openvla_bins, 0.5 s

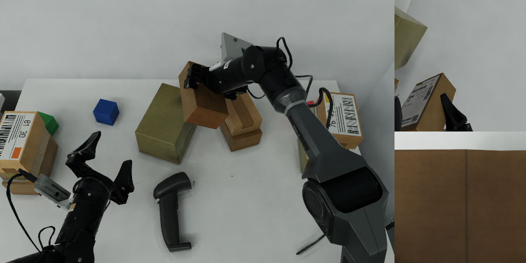R 12 -102 767, -49 10 87, 86 20 46, 78. L -173 42 652, 15 -74 65, -51 -63 -59, 93. Camera 779, 3 -55 -83

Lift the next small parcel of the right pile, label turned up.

80 138 114 107 94 157 100 128 128 128 128 127 128 255
